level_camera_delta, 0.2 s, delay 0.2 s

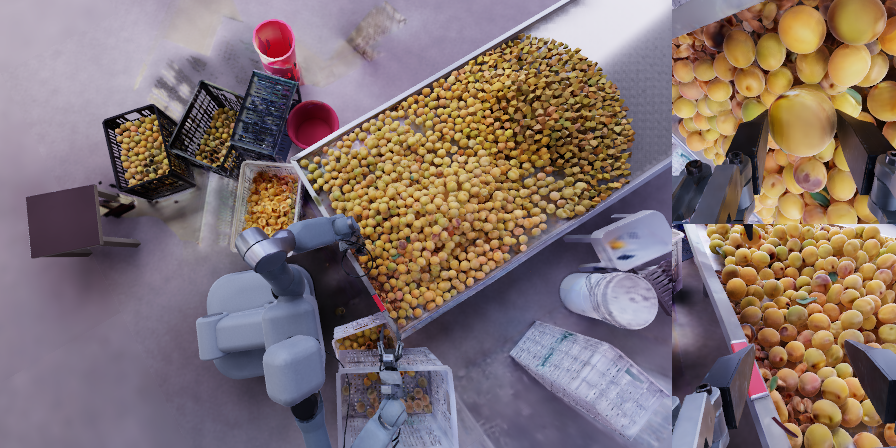R 236 1219 -310, 6 39 92, 92 -37 9, 60. L 146 1281 23, 42 86 -28, -14 36 92, 41. Camera 1417, 1 99 11, 100 -1 0

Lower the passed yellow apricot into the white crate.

R498523615515487495499 L563488419481516487495
